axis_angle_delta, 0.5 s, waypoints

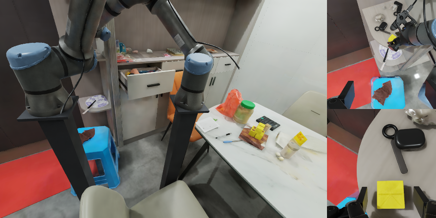R 612 321 293, 30 39 -87, 79 -61 0, 60. L 378 368 672, 50 0 -86, 2 -100 1, 87. Camera -565 -3 620, 79 -24 -57, -22 -97 11

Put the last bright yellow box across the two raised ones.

right position: 0.1 0.2 -0.4; rotation: 0.42 -0.79 0.45 0.3; gripper: 0.0
left gripper: 8.7
